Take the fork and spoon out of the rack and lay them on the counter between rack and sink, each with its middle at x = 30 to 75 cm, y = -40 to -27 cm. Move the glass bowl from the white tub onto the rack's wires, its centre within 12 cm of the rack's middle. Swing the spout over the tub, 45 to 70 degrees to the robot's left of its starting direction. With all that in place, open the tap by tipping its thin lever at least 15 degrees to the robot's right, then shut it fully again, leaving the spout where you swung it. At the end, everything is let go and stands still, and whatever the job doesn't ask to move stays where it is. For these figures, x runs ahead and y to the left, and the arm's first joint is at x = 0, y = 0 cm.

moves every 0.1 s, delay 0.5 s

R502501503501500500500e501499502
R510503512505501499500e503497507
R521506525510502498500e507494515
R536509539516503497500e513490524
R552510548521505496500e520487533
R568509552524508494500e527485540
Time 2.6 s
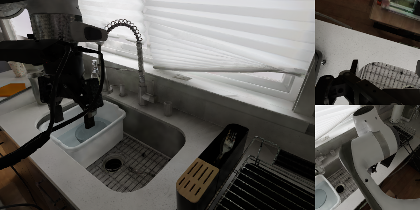C532 R451566333500597476409510540083e350509289

R585505550527511491500e534485545
R599502543527514489500e541486547
R609500530527517486500e547489545
R615499514525520485500e551492542
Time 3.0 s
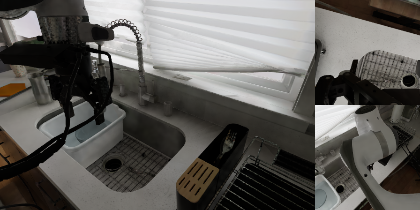C532 R458569343503599489410508544083e352507293

R616499497523522484500e553496537
R612499482520523484500e553499531
R602499470516523484500e550502524
R587499465512521486500e544504519
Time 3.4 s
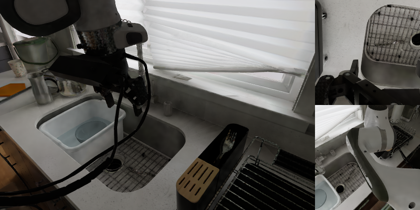C532 R484571357516597518418503558083e361504303

R568499467509517489500e536504514
R547498476506512492500e526504509
R529497487503506495500e516503505
R516495496502502497500
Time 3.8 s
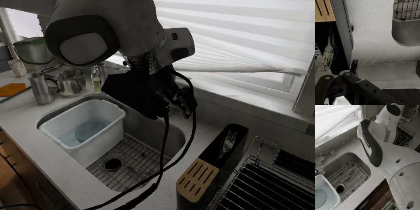C532 R516571353538587532436500576083e374503312

R509494501
R507494501
R506496501
R505497500
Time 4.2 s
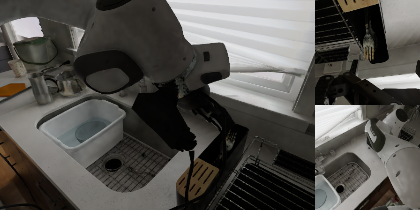C532 R532573343551580531449499586083e382503315

R505498500
R504499500
R503500499
hold
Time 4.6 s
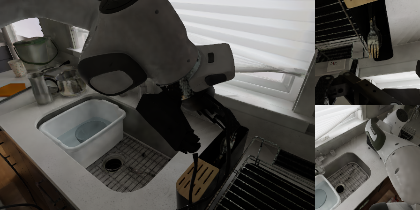C532 R533572344551580532449498586083e383504315

hold
hold
hold
hold
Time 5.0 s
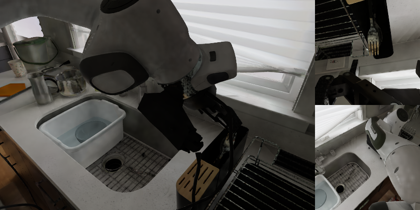C532 R534571344552579532449499586083e384504315

hold
R505508502500500500490
R512516505500500500490
R520526507500501500479
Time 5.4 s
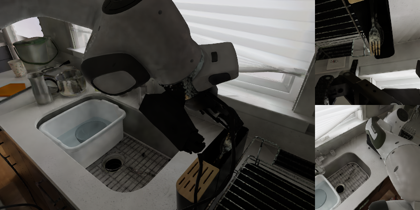C532 R534571344552579532449499586083e385504316

R527534510499501500486
R528534512499501500478
R528532513499500500488
R523523512500500499486
R519516510500500499493
R512508508
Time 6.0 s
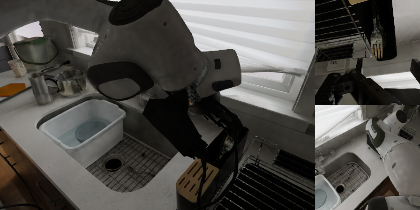C532 R538577344552579532450499586062e389505317

R507502506
R503498505
R501497505
R500498505501499500460
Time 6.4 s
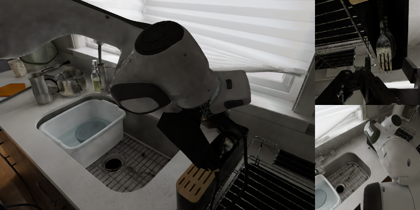C532 R545586346552579531450499587045e397507320

R500499505500499500460
R499500504500499500460
R499500503500500500468
R499501501500500500476
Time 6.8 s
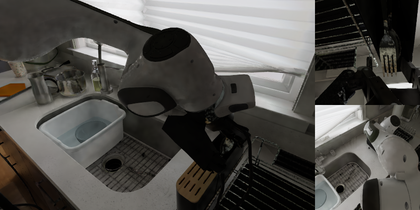C532 R546587346553579531450500587045e399508321

R500501500500500500476
R500501499500500500476
hold
hold
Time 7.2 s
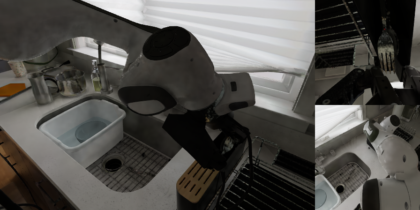C532 R546586348553579531450499586024e399508321

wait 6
R500489500
R500478500
R501463502499501502490
R501451503498501504490
R502443507494502509490
R505440510490503512490
R505444513487504514490
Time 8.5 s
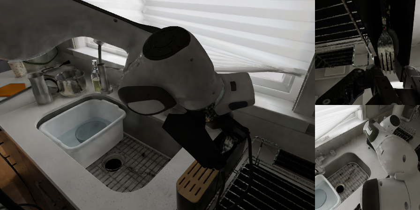C532 R547585348553579532449500586023e399508321

R508450515485505515490
R499465520484503514490
R490477525484501512490
R470495532484499510490
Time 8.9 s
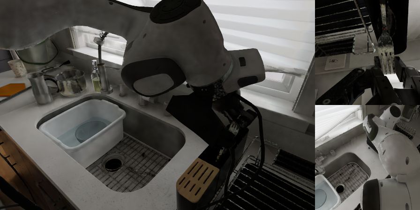C532 R548572350549583529448501586023e399509321

R452506537484497508490
R447525538482495509490
R447540536481494510490
R464558526479496512490
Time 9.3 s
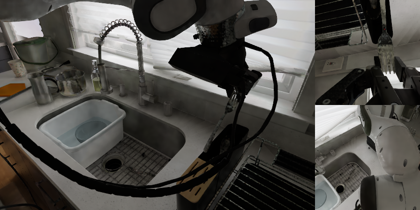C532 R545560357536591518447505584023e402510324

R483571516478497513490
R502578509478499513490
R515581507477499513490
R522576508478500512490
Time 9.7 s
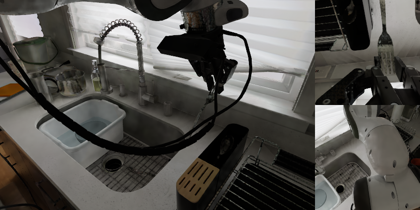C532 R533566372527596506439512578023e404512329

R525570510479499510490
R524562510480499509490
R523555509481499508490
R521548506485500505490
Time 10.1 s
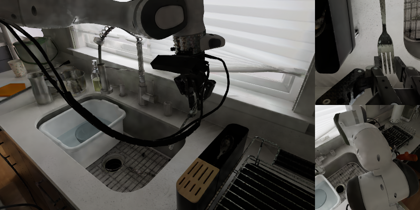C532 R527590378512599488431517570023e410518336

R520544504489500502490
R517537500491500500490
R514531496493500500490
R511522495493501499490
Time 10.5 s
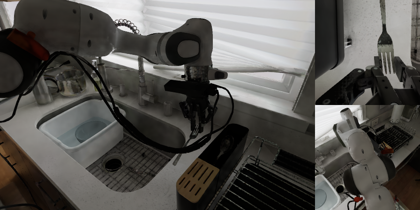C532 R531614382500596471426519565023e424534347

R510517494494501499490
R509511494495501498490
R508506493495501498490
R507499493495501498490
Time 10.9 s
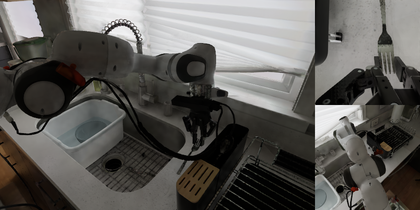C532 R534630384496594465425520563023e432549352

R507495493496501497490
R506495493496501498514
R506495492496501498512
R506495493496501498512
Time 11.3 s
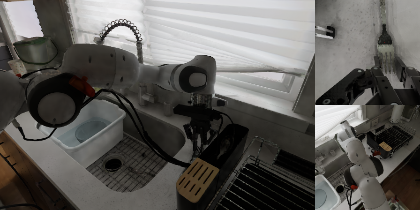C532 R535638385495593464424520562023e434554354

R505495493496501498506
R504495494497501498500
R502496496497502498500
R501496497
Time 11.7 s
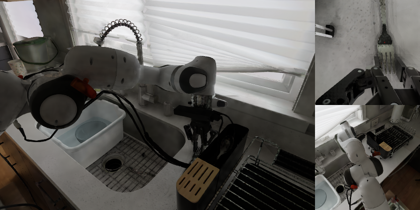C532 R535638385495593463424520562030e434556354

R500497499
R499498501
hold
hold
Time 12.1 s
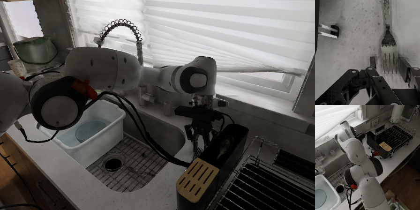C532 R537638383496592461424523561036e435556354

hold
hold
hold
hold
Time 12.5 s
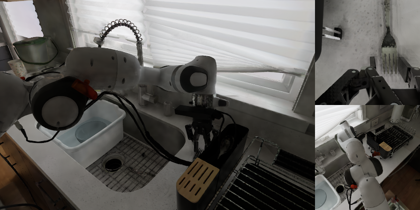C532 R537637383497592460425524562036e435557354

R498488500
R497477501
R495459501
R493445501
R490441497501506493500
R489444493501513486500
R485448486501520480500
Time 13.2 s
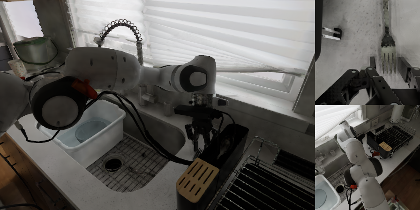C532 R537636383497591460426525562036e434556354

R480452481501524477500
R476454477501526475500
R473455475502527474500
R471456475503527474500
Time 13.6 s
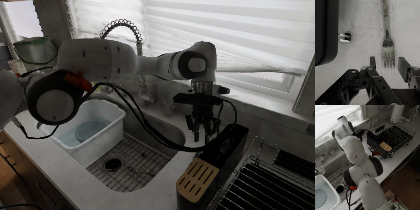C532 R537620383500591459431530566036e431550354

R470457475503527474500
R471458475503527473500
R473460476503526473500
R478466477503526473500
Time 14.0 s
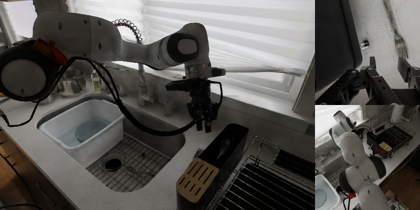C532 R536605379513589456461546580036e421535352

R482471478503525473500
R494479474503524474500
R503485470503523475500
R514497469503520479500
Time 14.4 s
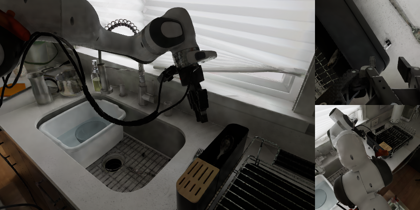C532 R531590372525582449501552585036e410523348

R523507470503517482500
R525513475502512486494
R526517480501510488494
R522516487501507492500
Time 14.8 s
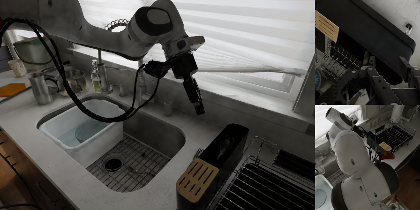C532 R530580365532574441538547580036e405518345

R519513491501505494500
R514508497501502496500
R510505500
R507503502
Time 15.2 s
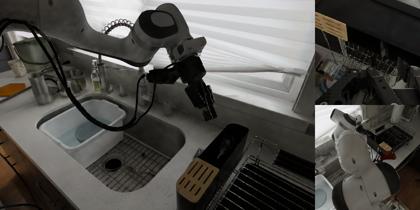C532 R536580355534569436559538572030e406518346

R505503502
R505503502
R504503502
R503504501
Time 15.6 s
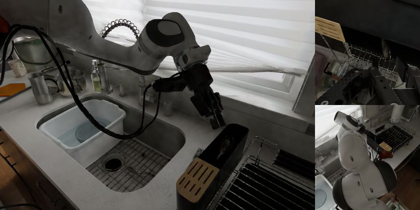C532 R539583353533567434565535568030e408520347

R502503501
R501503501
R499502501
R499501501
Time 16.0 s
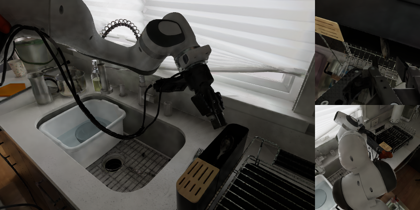C532 R540583353534567434565534568030e408521347

hold
hold
hold
hold
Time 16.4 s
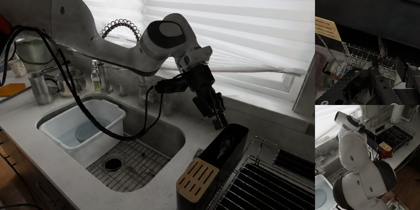C532 R541583353535567435564533569030e409521347

R502507493
R506515487
R508521482
R510525480500499501500
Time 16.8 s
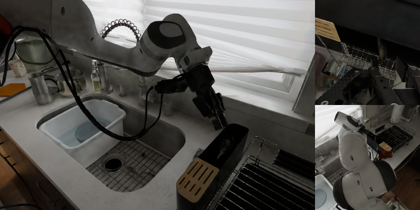C532 R541584353535568435564533569030e409521347

R508522483
R506518486
R503511492
R501506496
